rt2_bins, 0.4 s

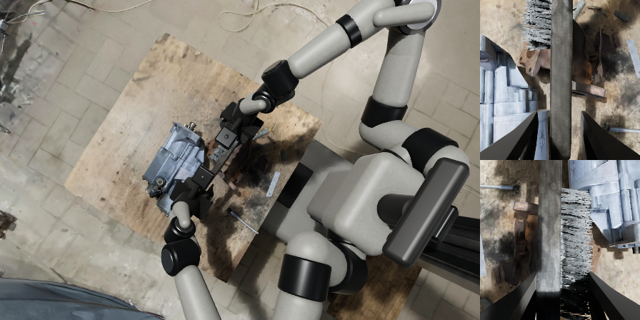R 342 34 213, 0 57 -82, 100 0 0, 39. L 335 179 217, 0 -57 -82, -100 0 0, 35. Camera 258 120 1021, 4 -6 -100, -83 -56 0

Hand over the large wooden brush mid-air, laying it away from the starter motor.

0 128 116 127 128 129 125 255 106 163 127 140 125 68 152
